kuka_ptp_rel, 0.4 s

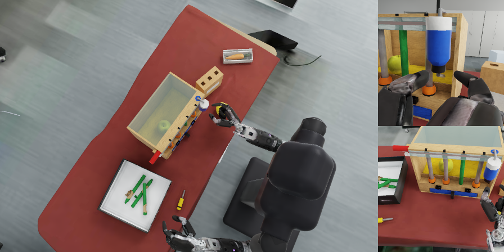R joints 0 6 7 -107 20 12 -31, 386 -195 140, 99 12 8, 11 -99 4, 35, tips 19 10 142, 21 70 146, 4 36 87, -12 31 84, -31 30 83. L joints -3 9 24 -128 -32 30 -33, 353 311 243, 84 -50 -21, 54 71 46, 35, tips 14 15 141, 13 74 147, 15 37 84, 30 31 80, 47 27 75. Camera 324 192 1409, 10 -21 -97, -91 -42 0

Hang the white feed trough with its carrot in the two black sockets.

R: PTP_REL {A1 2.36, A2 -17.00, A3 -9.84, A4 -9.54, A5 -3.01, A6 20.35, A7 15.49}
R: GRIP(42.3)
R: SET_thumb({thumb_x 0.0, thumb_y -0.9, thumb_z 0.1})
L: GRIP(42.4)
